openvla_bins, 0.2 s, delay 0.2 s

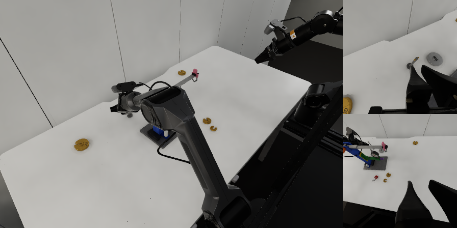R 347 -219 812, -56 31 77, 60 -48 64, 39. L -186 -28 907, -20 4 98, 96 -18 20, 22. Camera 686, 0 -72 -69

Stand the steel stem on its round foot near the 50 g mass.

128 128 128 128 128 128 101 128 128 128 128 128 128 57
